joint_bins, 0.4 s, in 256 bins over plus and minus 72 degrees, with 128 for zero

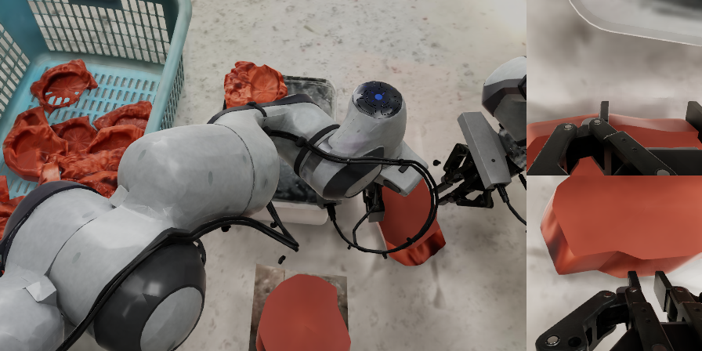R joints -9 23 -10 -126 40 127 34, 485 -373 45, -7 51 -86, 99 11 -1, 20. L joints -29 52 -21 -85 17 140 35, 502 -241 17, 1 -14 -99, 100 -1 1, 73. Camera 77 -4 954, 46 -3 -89, -7 -100 0

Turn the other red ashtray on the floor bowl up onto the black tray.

128 126 128 124 132 131 129 57 131 128 126 128 128 127 135 210
